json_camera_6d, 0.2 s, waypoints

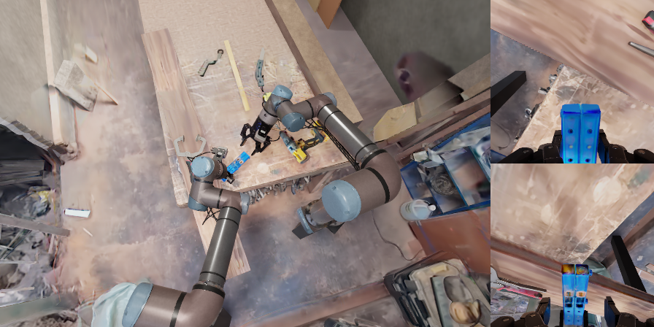R 12 -64 1268, -45 69 56, 72 66 -24, 62. L -82 41 1282, 23 10 97, -72 -66 24, 40. Camera 1397, 0 -35 -94
{"right": {"position": [0.012, -0.064, 1.268], "rotation": [0.532, -0.298, 0.793, 0.718, 0.655, -0.235], "gripper": 0.062}, "left": {"position": [-0.082, 0.041, 1.282], "rotation": [-0.657, 0.749, 0.083, -0.717, -0.655, 0.237], "gripper": 0.040}}

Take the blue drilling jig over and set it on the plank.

{"right": {"position": [0.000, -0.048, 1.282], "rotation": [0.535, -0.295, 0.792, 0.716, 0.656, -0.238], "gripper": 0.062}, "left": {"position": [-0.082, 0.040, 1.283], "rotation": [-0.658, 0.749, 0.081, -0.716, -0.655, 0.240], "gripper": 0.000}}
